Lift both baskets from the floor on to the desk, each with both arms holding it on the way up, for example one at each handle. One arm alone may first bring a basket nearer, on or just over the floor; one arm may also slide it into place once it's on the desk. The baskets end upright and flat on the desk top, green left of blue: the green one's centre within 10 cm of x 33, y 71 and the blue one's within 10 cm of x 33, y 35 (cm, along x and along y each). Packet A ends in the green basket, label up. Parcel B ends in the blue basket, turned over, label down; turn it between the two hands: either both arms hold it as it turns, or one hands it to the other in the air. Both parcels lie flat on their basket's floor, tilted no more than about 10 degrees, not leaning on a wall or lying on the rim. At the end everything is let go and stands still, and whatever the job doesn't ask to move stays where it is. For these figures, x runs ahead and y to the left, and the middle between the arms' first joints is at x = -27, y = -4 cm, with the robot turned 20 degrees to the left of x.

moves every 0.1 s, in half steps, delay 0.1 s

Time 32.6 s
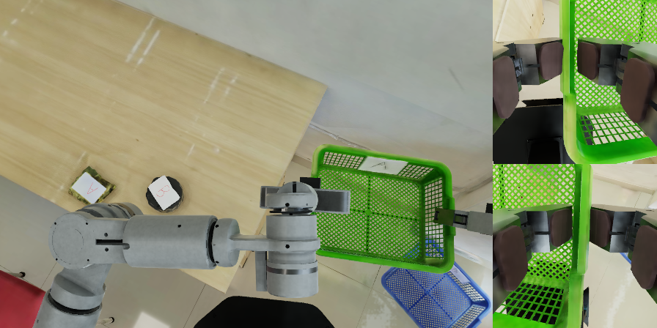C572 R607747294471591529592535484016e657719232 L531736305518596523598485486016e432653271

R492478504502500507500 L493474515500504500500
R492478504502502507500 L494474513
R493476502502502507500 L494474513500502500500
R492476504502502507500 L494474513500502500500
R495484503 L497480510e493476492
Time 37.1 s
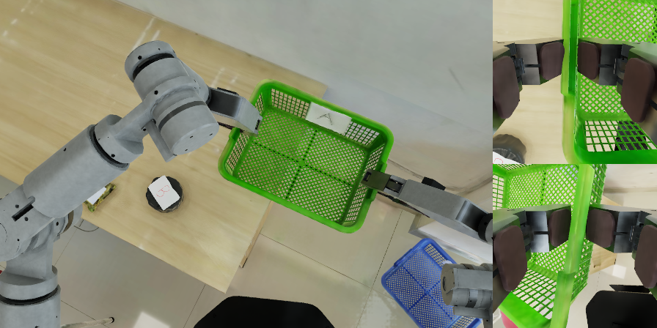C572 R558721310456575549574562472016e621718251 L489717343519596521591491460016e408644275

R474496513500500500500 L476502514
R474498513 L475502516502502501500
R474498513 L476504517
R474498513502500501500 L476504517
R472498513e494498501 L475504516
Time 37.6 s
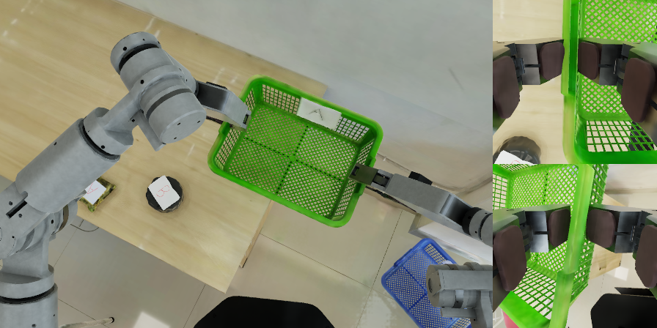C572 R552720314455574550573563472016e615718253 L483717347519596522591492459016e405645275

R474498513e497496500 L476502514
R480500512 L479502514
R477500513 L478504515502500501500
R474500513 L476504514
R473498512502500501500e500500500 L476502514
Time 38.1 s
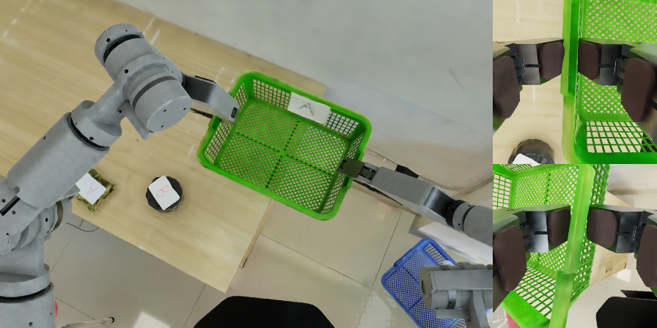C572 R546720317455574550573563472016e611718253 L477718351518596522591492459016e403646276

R473498512e508498499 L476502517
R479502514 L476504517
R478500515 L475504516
R473500514502500501500 L476504514502500501500
R474498510e508498499 L479504514
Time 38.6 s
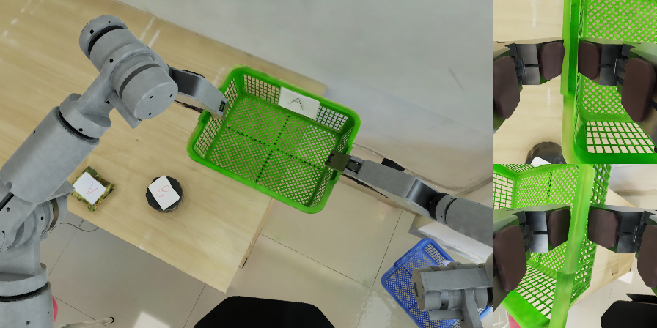C572 R539719321454573551572564473016e608717254 L470719356518596523591493459016e400647276

R476500511e518496499 L479504514
R480506515 L476506514
R477506513502498501500 L476508514
R477504513 L476508517
R476506514 L478508515502502501500
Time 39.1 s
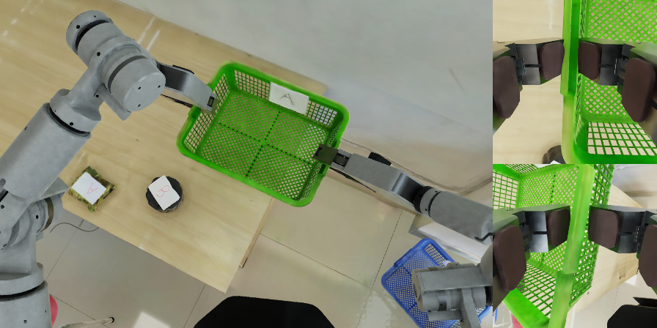C572 R533720325454572552571565473016e607717254 L465720360518596523591493458016e397648277

R474504513 L476508514
R474504513502500501500 L476508514
R483502509e504498501 L483506512
R484506508e507498501 L484508510
R484510510 L484510510
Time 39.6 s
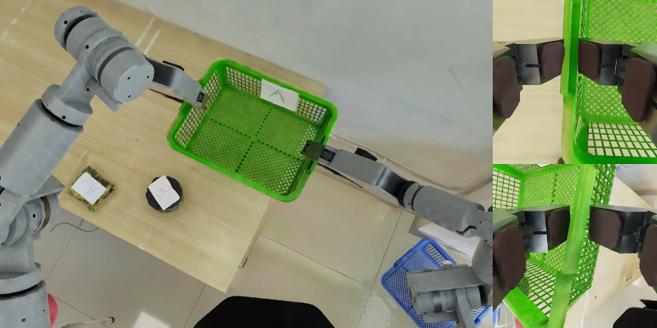C572 R528721328453571552571566474016e605718253 L460722363517596524590494458016e396650277

R484510510 L483510509
R485508509 L485510509
R487508507 L485510509e499512504
R488506506 L488508508
R488506506 L491508505
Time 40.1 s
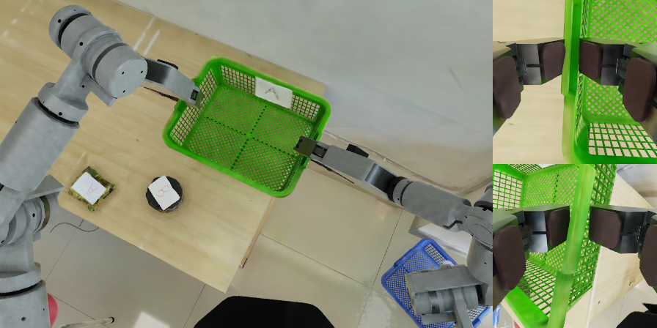C572 R524723330453571553571566474016e605718253 L456725365517596524590494458016e394652278

R489504507e508498499 L491506505
R493504505e510498500 L492506504
R498506503 L495506503
R496506502 L495508503
R495506503 L495508503
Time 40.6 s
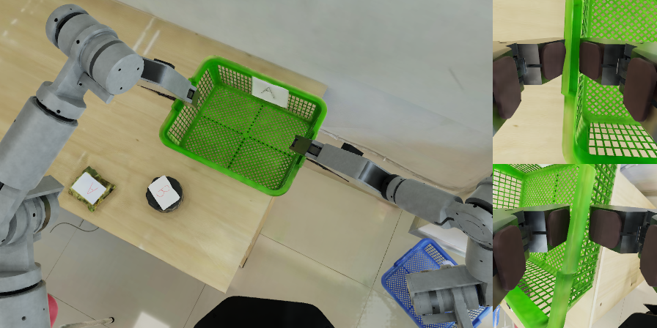C572 R523724331453571552571566474016e605718253 L454726367517596524591494458016e394653278

R495506503 L496508502
R496506502 L496506502
R496506502 L496506502
R498506503 L496506502
R497504500 L497504500
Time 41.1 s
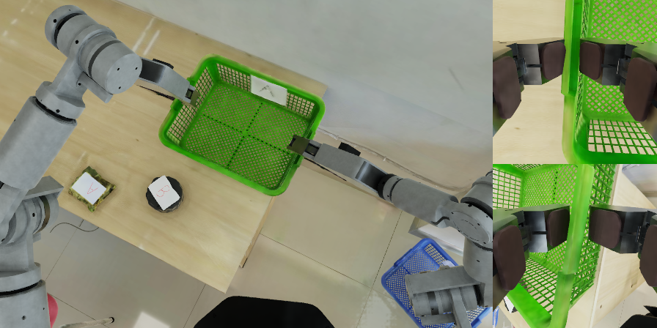C572 R522725332453571552571566474015e605719253 L453727367517596524591494458016e393654279

R497504500 L497504500
R498504503 L496506502
R499504502e510500500 L497504500
Re511500499 L498504499
R500504500 L498506499
